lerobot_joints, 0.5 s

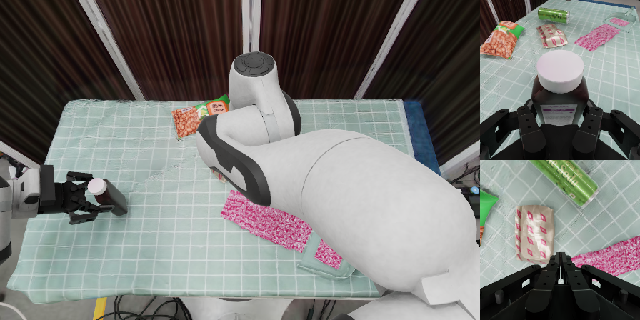R joints 10 22 15 -111 -3 133 19, 563 13 144, -1 6 -100, -62 -78 -4, 2. L joints 13 12 25 -142 -63 114 104, 411 373 107, 33 -71 -62, -89 -45 3, 58. Camera 205 -50 869, 41 10 -90, 13 -99 -5
{"right_j1.pos": 10.1, "right_j2.pos": 21.9, "right_j3.pos": 15.2, "right_j4.pos": -111.4, "right_j5.pos": -3.1, "right_j6.pos": 133.3, "right_j7.pos": 19.4, "right_grip.pos": 2, "left_j1.pos": 13.1, "left_j2.pos": 12.0, "left_j3.pos": 25.3, "left_j4.pos": -141.6, "left_j5.pos": -63.3, "left_j6.pos": 114.3, "left_j7.pos": 104.2, "left_grip.pos": 68}

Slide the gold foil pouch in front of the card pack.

{"right_j1.pos": 20.3, "right_j2.pos": 32.6, "right_j3.pos": 8.3, "right_j4.pos": -96.7, "right_j5.pos": -5.6, "right_j6.pos": 128.7, "right_j7.pos": 54.4, "right_grip.pos": 0, "left_j1.pos": 13.7, "left_j2.pos": 13.5, "left_j3.pos": 25.3, "left_j4.pos": -140.6, "left_j5.pos": -66.2, "left_j6.pos": 113.1, "left_j7.pos": 106.8, "left_grip.pos": 22}
